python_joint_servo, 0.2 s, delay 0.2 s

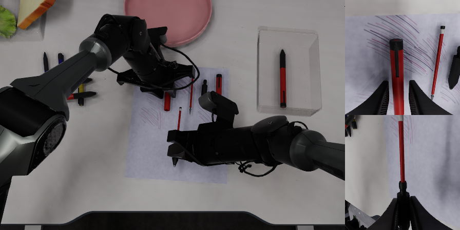R joints 35 103 -41 92 29 -44, 245 -14 66, 14 68 -72, -6 -72 -69, 12. L joints -27 137 -105 -22 58 -14, 394 7 20, -7 -32 -94, -6 -94 33, 22. Camera -2 -4 864, 37 0 -93, 1 -100 0
right.servo_j([0.604, 1.806, -0.715, 1.611, 0.502, -0.767])
right.gripper.move(0.012)
left.servo_j([-0.464, 2.396, -1.833, -0.387, 1.018, -0.242])
left.gripper.move(0.022)

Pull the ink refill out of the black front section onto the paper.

right.gripper.move(0.000)
left.servo_j([-0.387, 2.184, -1.614, -0.608, 0.949, -0.043])
